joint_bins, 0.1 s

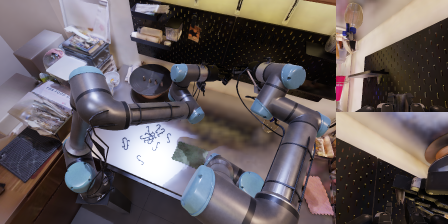R joints 57 -121 124 -132 -49 -38, 484 -310 434, 76 29 -58, -36 93 1, 22. L joints 30 -63 91 -190 -98 3, 487 -303 392, 34 -89 -30, 93 36 1, 18. Camera -192 -24 1038, 56 3 -83, 6 -100 0

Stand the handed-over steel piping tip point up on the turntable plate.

128 128 128 128 128 128 66 128 128 128 128 128 128 0
